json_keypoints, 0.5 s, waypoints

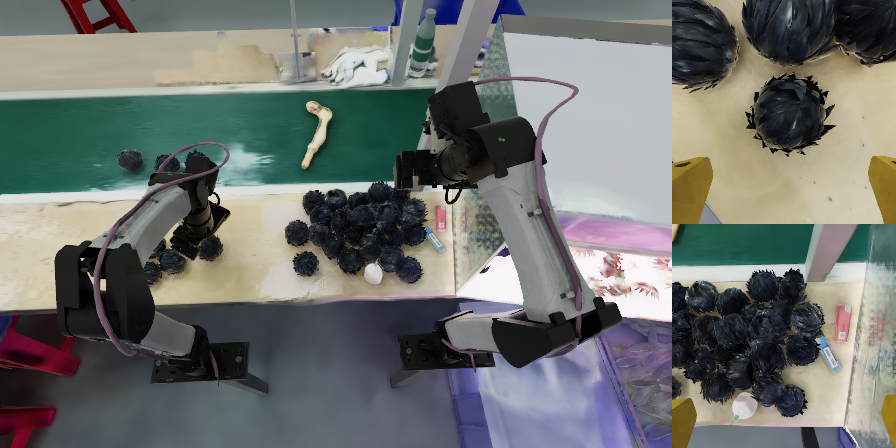R 273 -220 320, 49 1 -87, 0 -100 -1, 94. L 275 281 101, 11 21 -97, 87 -50 -1, 84. Camera -129 -18 865, 49 -2 -87, -5 -100 0
{"right": {"points": [214.8, -221.1, 424.8, 272.9, -163.0, 320.3, 273.2, -277.4, 319.5]}, "left": {"points": [262.1, 255.9, 217.7, 319.9, 254.8, 100.4, 230.0, 307.0, 101.6]}}

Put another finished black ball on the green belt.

{"right": {"points": [214.7, -221.2, 424.9, 272.8, -163.1, 320.3, 273.2, -277.5, 319.6]}, "left": {"points": [270.9, 266.4, 150.9, 329.7, 269.7, 34.0, 235.5, 314.8, 34.6]}}
